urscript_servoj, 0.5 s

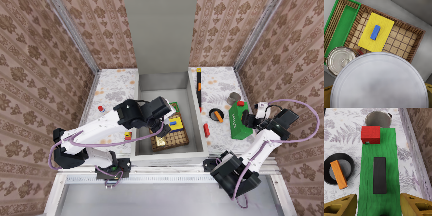R joints -53 53 47 -48 -30 -35, 214 -441 176, 70 -8 -71, -12 -99 -1, 44. L joints -69 81 89 -73 -9 -11, 156 27 248, 30 -32 -90, -79 -61 -5, 75. Camera -108 3 845, 50 3 -87, 0 -100 -3
servoj([-0.9264, 0.9300, 0.8117, -0.8353, -0.5320, -0.6046]) # right
rq_move(135) # right
servoj([-1.2038, 1.4164, 1.5558, -1.2659, -0.1538, -0.1876]) # left
rq_move(48) # left

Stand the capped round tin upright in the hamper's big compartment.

rq_move(136) # right
servoj([-1.3076, 1.4960, 1.3810, -0.8931, -0.2314, -0.3493]) # left
rq_move(158) # left
